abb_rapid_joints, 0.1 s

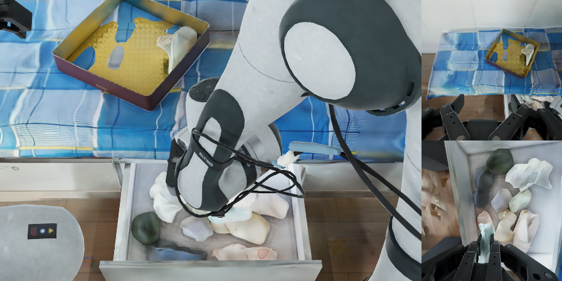R joints 45 19 0 -153 4 164 -47, 258 -22 -69, -11 -7 -99, 99 -5 -11, 18. L joints 9 -64 4 -163 -3 127 12, 347 338 344, 48 0 -88, 0 -100 0, 89. Camera -199 -3 851, 57 1 -82, 2 -100 0
T_ROB_R: MoveAbsJ [44.8,18.9,0.2,-153.2,4.2,164.2,-47.1], vmax, fine, tool0;
T_ROB_R: g_MoveTo 18.0;
T_ROB_L: MoveAbsJ [8.7,-64.0,3.6,-163.1,-2.5,127.1,11.7], vmax, fine, tool0;
T_ROB_L: g_MoveTo 88.7;

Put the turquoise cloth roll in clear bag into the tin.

T_ROB_R: MoveAbsJ [44.4,0.3,-0.3,-157.4,4.3,148.7,-46.5], vmax, fine, tool0;
T_ROB_R: g_MoveTo 0.0;
